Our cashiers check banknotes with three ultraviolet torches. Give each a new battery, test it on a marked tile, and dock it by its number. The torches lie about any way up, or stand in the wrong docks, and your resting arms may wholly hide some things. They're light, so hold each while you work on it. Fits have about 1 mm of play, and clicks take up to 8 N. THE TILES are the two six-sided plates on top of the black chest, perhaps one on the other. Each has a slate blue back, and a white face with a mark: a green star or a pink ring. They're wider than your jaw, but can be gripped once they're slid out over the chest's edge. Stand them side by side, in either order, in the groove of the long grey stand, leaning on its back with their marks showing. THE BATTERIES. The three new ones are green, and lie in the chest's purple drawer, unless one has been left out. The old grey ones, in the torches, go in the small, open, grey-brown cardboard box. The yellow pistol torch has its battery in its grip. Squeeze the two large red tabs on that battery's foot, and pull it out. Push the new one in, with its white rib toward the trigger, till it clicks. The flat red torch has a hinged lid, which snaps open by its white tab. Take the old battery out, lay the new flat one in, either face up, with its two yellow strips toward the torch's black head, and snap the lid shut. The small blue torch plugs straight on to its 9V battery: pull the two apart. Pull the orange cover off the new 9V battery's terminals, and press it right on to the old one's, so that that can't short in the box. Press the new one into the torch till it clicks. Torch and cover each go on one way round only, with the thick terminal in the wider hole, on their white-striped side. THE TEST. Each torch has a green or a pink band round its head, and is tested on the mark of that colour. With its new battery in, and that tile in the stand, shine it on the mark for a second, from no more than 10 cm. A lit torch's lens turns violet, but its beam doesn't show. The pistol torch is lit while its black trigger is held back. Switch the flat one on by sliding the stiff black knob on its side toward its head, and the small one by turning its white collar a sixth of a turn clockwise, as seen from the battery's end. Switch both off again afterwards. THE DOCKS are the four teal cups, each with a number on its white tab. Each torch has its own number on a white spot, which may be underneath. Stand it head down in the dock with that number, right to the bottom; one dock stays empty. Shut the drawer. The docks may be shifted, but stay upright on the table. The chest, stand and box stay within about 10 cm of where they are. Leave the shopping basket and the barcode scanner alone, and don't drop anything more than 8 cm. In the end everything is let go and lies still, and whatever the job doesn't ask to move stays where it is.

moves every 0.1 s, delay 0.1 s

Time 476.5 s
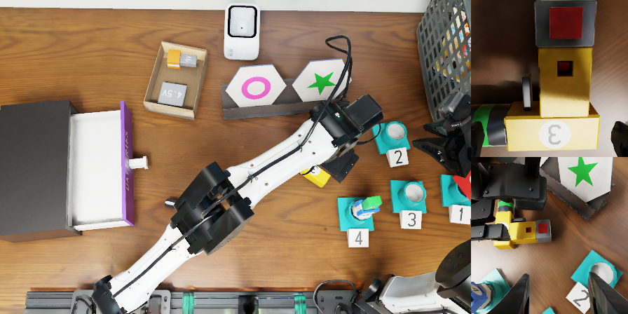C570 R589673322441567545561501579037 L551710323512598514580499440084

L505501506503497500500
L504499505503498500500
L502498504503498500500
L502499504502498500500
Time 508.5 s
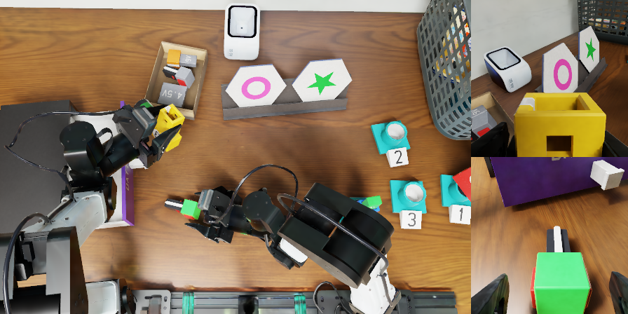C570 R478717295410535525526499597066 L471682334573518566566506425051

R495514502498501498500
R495514502498501498500
R495514501498501498500
R497512501
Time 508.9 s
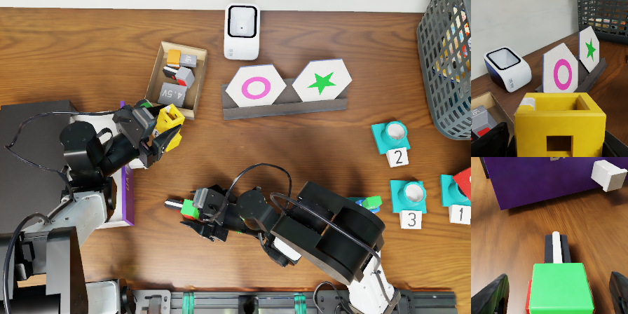C570 R475718296410535525526499596066 L471682334573518566566506425051

R500511500
R502510500
R502511500
R502510500
R502510500
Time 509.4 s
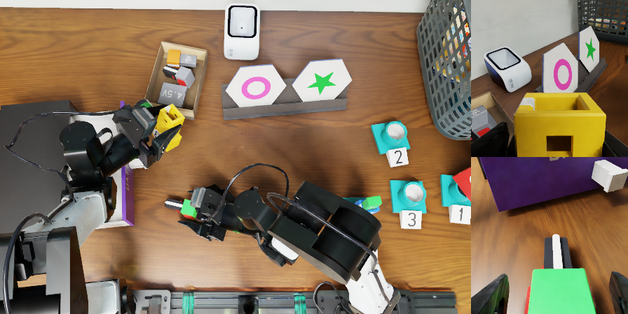C570 R474719297410535525527500596066 L471682334573518566566506425051

R502508499
R501504500
R501502500
hold
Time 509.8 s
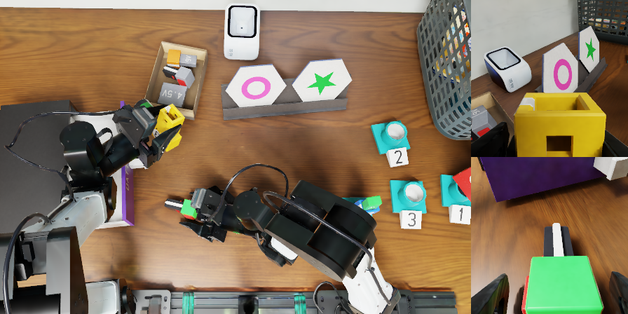C570 R475721296410537525527500596066 L471682334573518566566506425051

hold
R500500500500500500460
R500500500500500500460
R500500500500500500460
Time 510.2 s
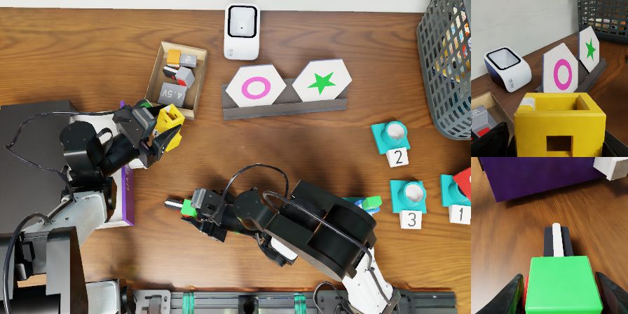C570 R475721296410537525527500596039 L471682334573518566566506425051

R500500500500500500467
R500500500500500500468
R500500500500500500468
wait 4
R501485500
R502470500499501499490
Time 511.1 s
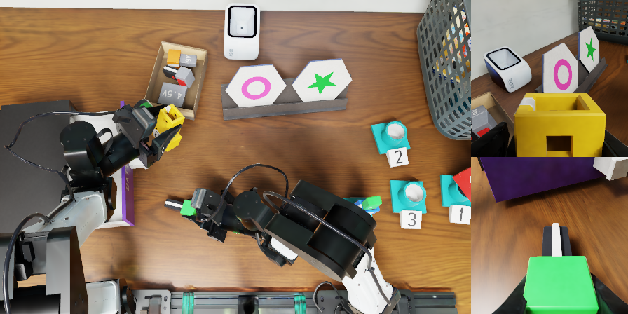C570 R475721296411537525527500596033 L471682334573518566566506425051

R511459502496505498490
R518450504494509500490
R517455505496509502490
R521460507494512501490
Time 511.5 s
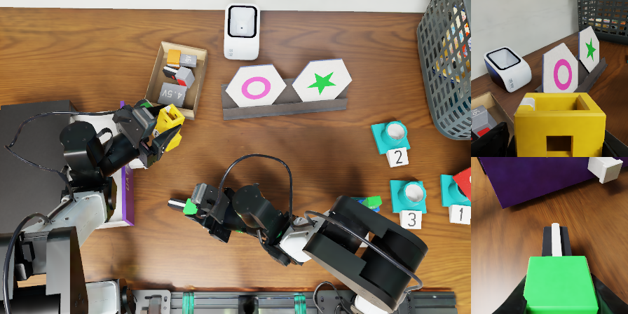C570 R478713295414545525531506595033 L471682334573518566566506425051

R529466508490515498490
R526468508492513499490
R525461510493514501490
R528463509491515499490
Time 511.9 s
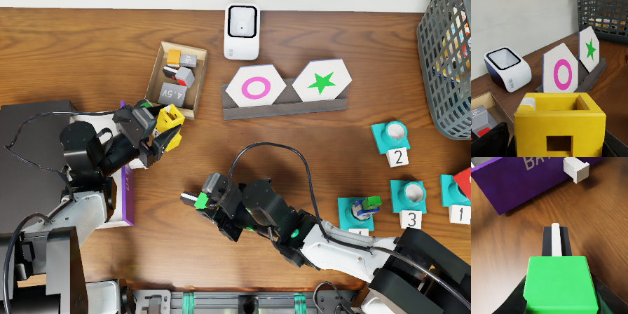C570 R485706296420552530542513590033 L471682334573518566566506425051

R520462511494513501490
R516451515496514504490
R521454514494515501490
R519460512495513502490
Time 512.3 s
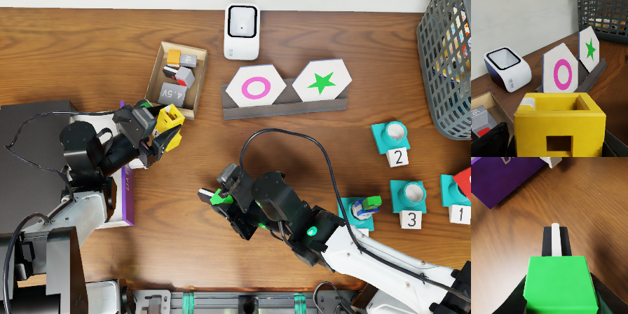C570 R495699296430564532556522580033 L471682334573518566566506425051

R520456514496514502490
R525457512492516500490
R520463511495513501490
R519459512496514502490
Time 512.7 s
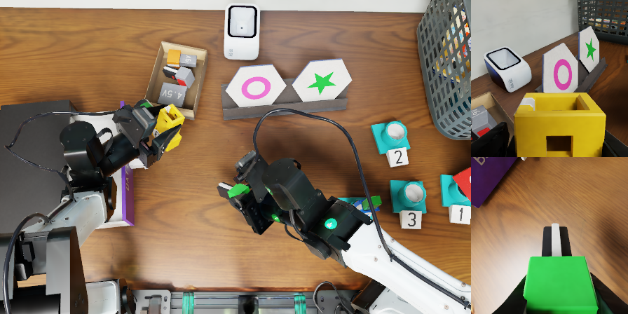C570 R504692298440572533569526568033 L471682334573518566566506425051

R526462509493515499490
R521467509496512501490
R519464511497512502490 L515502496501506499490
R524467507494513499490 L529504491503511499490
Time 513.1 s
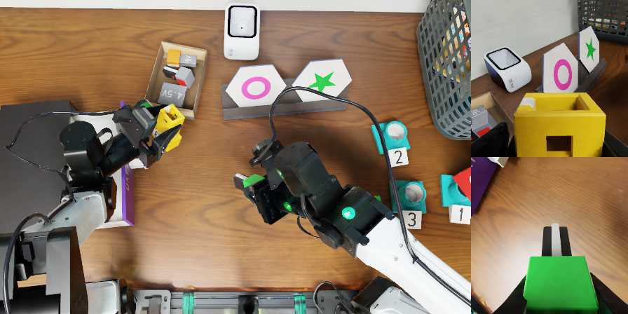C570 R510685299447578533578529556033 L471682334573518566566506425051

R521471507495512500490 L530508490501511498490
R518473509496511501490 L533515487498513498490
R521477506494512499490 L536517485498514498490
R523478506493512498490 L541518483498516498490
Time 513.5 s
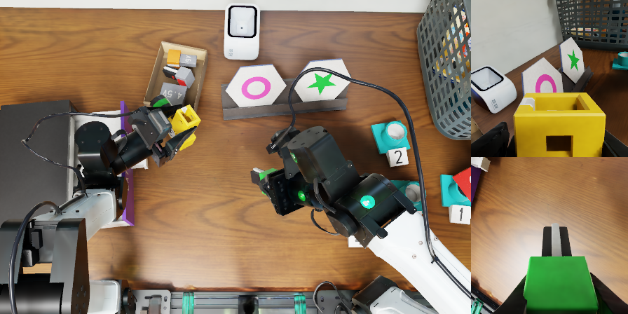C570 R519678300456584531586530541033 L481680333581511558556513418051

R522478507493512498490 L542519482498517498490
R523480508493512498490 L541518482498517498490
R523481507493512498490 L541516483498516498490
R523481506493512498490 L542513485499516498490
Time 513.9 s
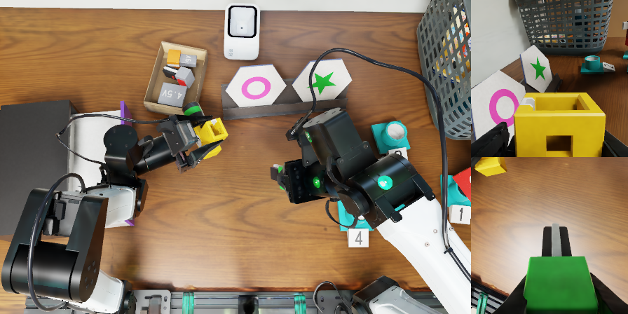C570 R527674301465590526592529525033 L495684327590508542541514410051

R523481506492512497490 L542511487500516498490
R523482506492512497490 L541512487500516498490
R524483506493512497490 L540513486500516499490
R525483505493512497490 L541514485500517499490
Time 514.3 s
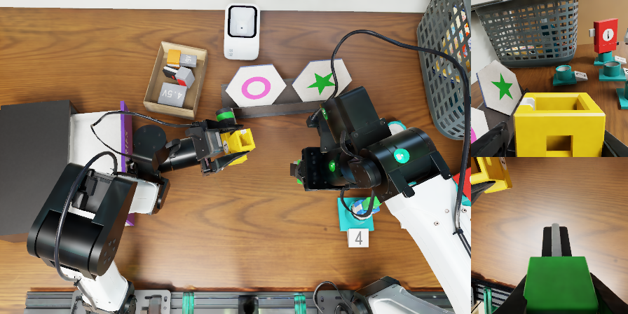C570 R535670302473594519596526509033 L509685323597505525524517404051

R525482505493512497490 L540513486501516499490
R519492507495510497490 L541513486501516499490
R513501508497507498490 L540513485501516499490
R510507506497506498490 L537513486501515499490
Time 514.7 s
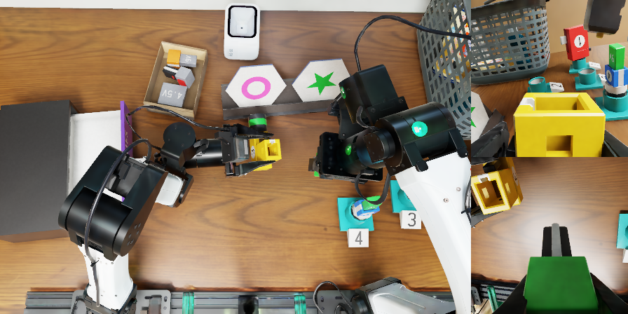C570 R541667304479597513597522495033 L523687319600502507507521402051

R508504504498504498490 L526512489500511500490
R506501502499503499490 L521512491499509501490
R505499500 L519511492500508500490
R504498500 L519512493500508501490
